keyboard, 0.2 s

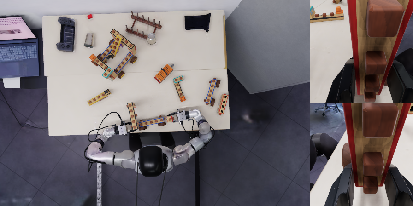R 91 1446 -33, -94 28 -20, -22 -4 98, 31. L -115 1412 -78, 94 26 21, 21 2 -98, 31. Camera 1505, 0 100 5, 100 0 0

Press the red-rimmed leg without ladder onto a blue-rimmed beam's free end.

R> a3 s1 x31 L> x31
